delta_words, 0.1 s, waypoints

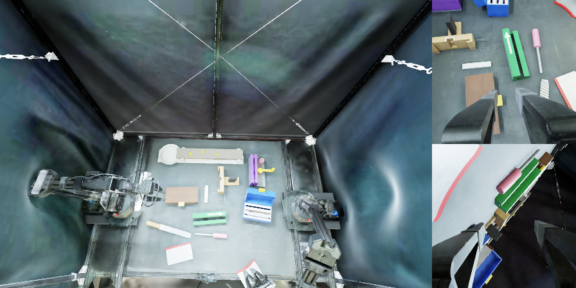R 167 1158 -71, -61 43 66, -65 -75 -11, 50. L -205 938 219, 76 65 -4, -6 1 -100, 18. Camera 1239, 1 90 44, 100 -2 0

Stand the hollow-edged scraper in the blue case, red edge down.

R left 15 down 5 near 50 tipnear 2 ccw 2 tipleft 21 close 1 L up 1 tipaway 0 close 1
